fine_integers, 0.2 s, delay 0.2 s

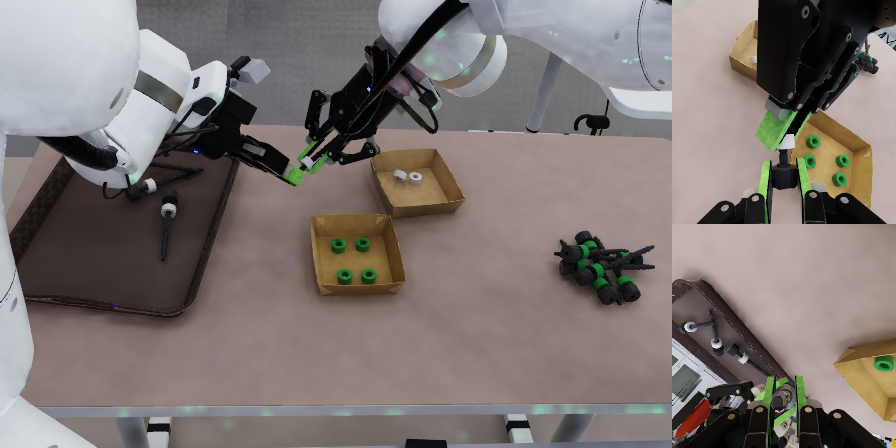R 540 135 107, -13 61 -78, -61 -67 -42, 21. L 515 168 98, 7 -79 -61, -78 -42 46, 25. Camera -256 197 709, 73 -10 -67, -7 -99 8
54012,13451,10703,-24085,7644,4352,2139,51507,16806,9792,20729,-9537,5592,2540

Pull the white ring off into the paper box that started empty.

57239,9441,12563,-24074,7662,4357,0,51483,16834,9724,20738,-9555,5573,12
